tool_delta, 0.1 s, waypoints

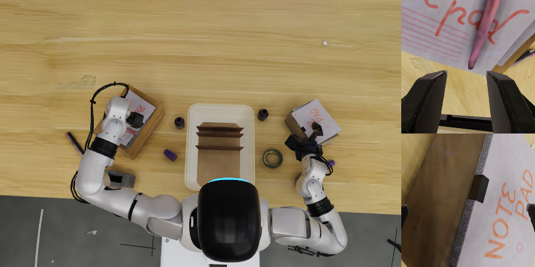R 323 1004 316, 15 62 77, 38 -75 54, 84. L -259 926 343, -31 93 20, -22 14 -97, 28. Camera 1091, -1 95 30, 100 1 0

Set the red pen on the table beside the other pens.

R499500500500499499500 L516504505495493529501
